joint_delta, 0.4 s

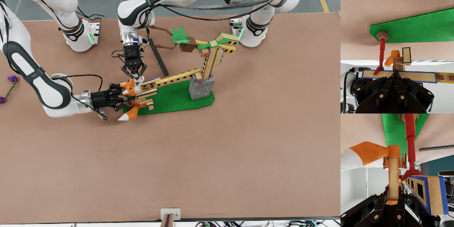R joints -28 32 44 -122 70 113 40, 465 -152 215, -24 96 -16, -97 -24 3, 31. L joints -62 47 -22 -82 87 101 59, 388 -141 182, 89 10 -44, -9 99 5, 1. Camera 867 30 1046, -34 -1 -94, 2 100 -2

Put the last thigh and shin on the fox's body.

R479482514470533492462469 L500500500500500500500499
